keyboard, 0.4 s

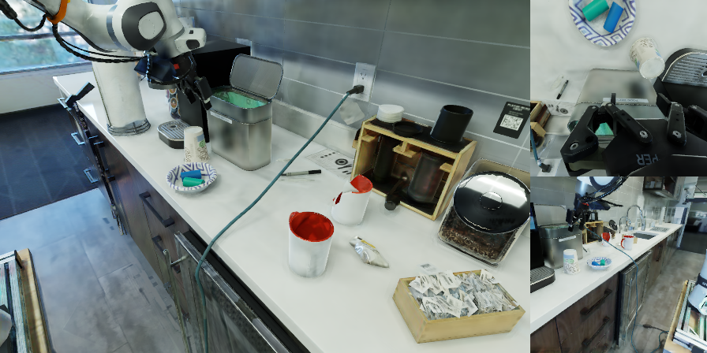R -193 301 876, 23 94 26, -73 -1 68, 72. Camera 512, 0 54 84, 100 -1 0

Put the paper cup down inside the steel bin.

> a22 f24 w16 k2 j2 x1
